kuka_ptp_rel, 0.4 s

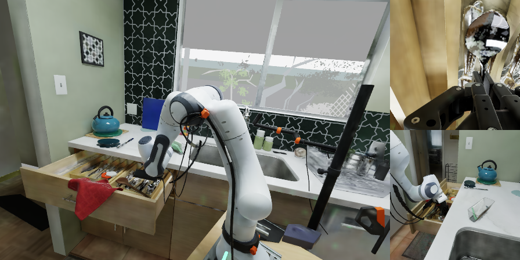R joints 30 26 -31 -130 -23 161 86, 571 -57 -125, 16 -34 -93, 89 45 -1, 8. Camera -120 500 484, 58 -77 -27, -77 -62 11

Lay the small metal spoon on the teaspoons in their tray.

PTP_REL {A1 -0.52, A2 1.63, A3 0.37, A4 0.46, A5 0.45, A6 1.16, A7 -0.05}
GRIP(0.3)
